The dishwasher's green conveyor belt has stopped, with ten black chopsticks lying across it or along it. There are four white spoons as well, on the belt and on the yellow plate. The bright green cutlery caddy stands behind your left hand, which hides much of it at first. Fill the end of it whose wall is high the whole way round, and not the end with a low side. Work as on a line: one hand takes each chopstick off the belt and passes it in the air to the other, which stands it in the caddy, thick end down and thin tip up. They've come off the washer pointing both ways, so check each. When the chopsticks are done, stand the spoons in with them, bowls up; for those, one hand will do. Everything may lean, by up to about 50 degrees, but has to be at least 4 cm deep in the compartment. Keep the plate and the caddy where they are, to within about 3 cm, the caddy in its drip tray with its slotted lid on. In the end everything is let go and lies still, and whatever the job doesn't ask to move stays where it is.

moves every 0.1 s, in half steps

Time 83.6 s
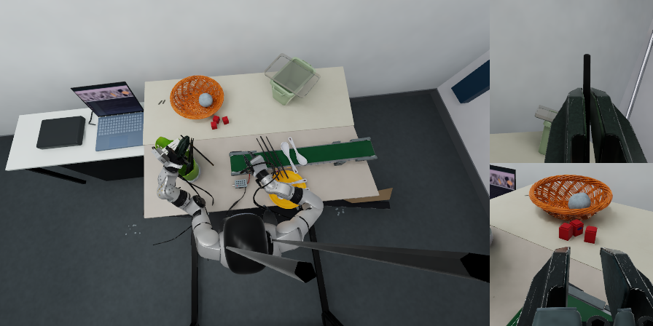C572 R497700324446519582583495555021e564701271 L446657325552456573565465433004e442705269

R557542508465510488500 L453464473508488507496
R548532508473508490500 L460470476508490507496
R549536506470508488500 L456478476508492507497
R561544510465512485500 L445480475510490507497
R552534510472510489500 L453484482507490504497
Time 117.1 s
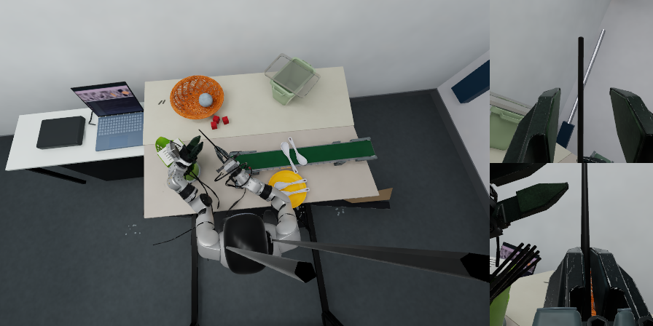C572 R467685325437467570577479560006e534714275 L456669328566448554535459416032e450707272

L528486524497500501486
L525488525497498501493
L522488526
L515496519495498502477
L505502512496498503477
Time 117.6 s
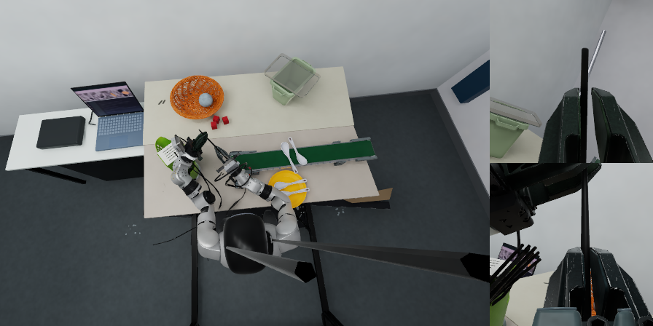C572 R467685325437466570578479560006e534714275 L460665332566448554536458416007e453705274

L502506505496500503491
L501504503
L501504503
L501504503
R500500500498500499517 L502504501
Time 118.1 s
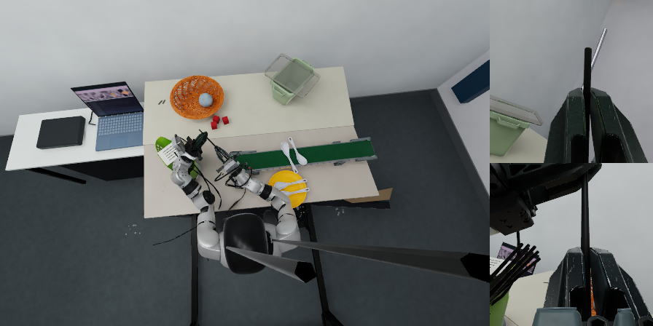C572 R467685325437467570578479559007e534714275 L461665332567449554536458417004e453704274

R501498498498500499517
R509492487500500500512 L496500498
R519486478 L493496496502496501496
R543494471491504500500 L482490490503492504496
R564508473481506494500 L473484483506490506496
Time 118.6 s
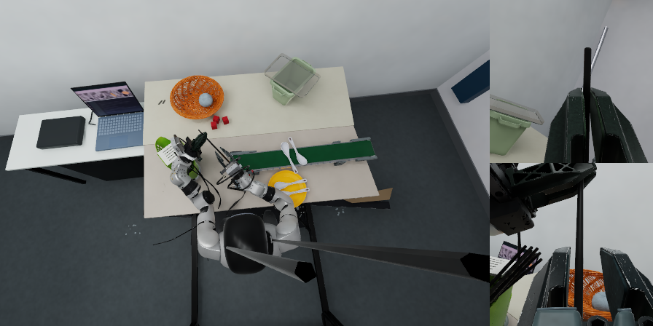C572 R469683322437468571578479559021e537714274 L460665332567449554537459417004e452704274

R577518480473508492500 L468482480506488506496
R577524487471510491500 L466480479506488506496
R572528493471510491500 L468480478506488506496
R573530496471510491500 L468482480505488507496
R576532498470510493500 L468482478506488506496
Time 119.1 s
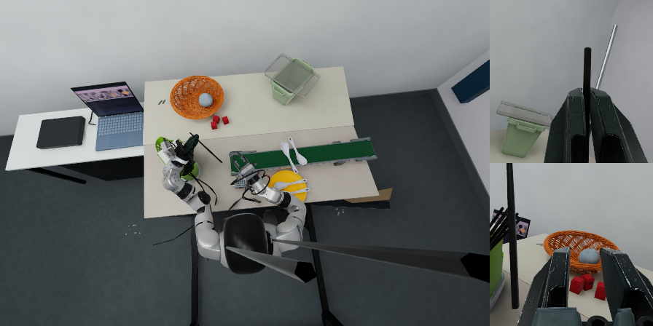C572 R485688319441488580580484557021e550715269 L454660327565451558547465419004e448703273

R574532497471510491500 L468482478504488505496
R574532497471510491500 L468482478506488506496
R577534496469510490500 L466482479506488506496
R574534497471510491500 L468482480506490506496
R574532497471510491500e557464467 L468482478506490506496
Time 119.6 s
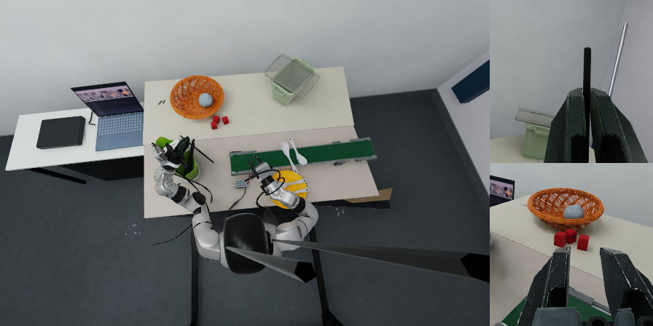C572 R503695318448512584584490554021e563711261 L446656323562452562556472422004e443702272

R579532497471512491500e557456465 L468480476506490506496
R576532498471512491500 L469480477506490506496
R574528497472512494511 L468482478506490506496
R579530497470510493511 L466484479506490506496
R580532500471512491506 L466486479506490506496
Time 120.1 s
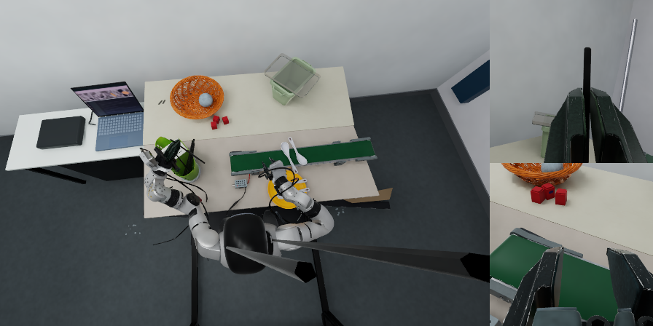C572 R520703317456535583587494548031e573702254 L440652318560454565564479426004e439699270

R580530500471512491500 L462492482504492505496
R581530501471512491500 L459498483505492503496
R581530501471514491500 L458502484505492503496
R582528499473514492500 L457502486505492503496
R582528499472514489500 L456502485504492505496
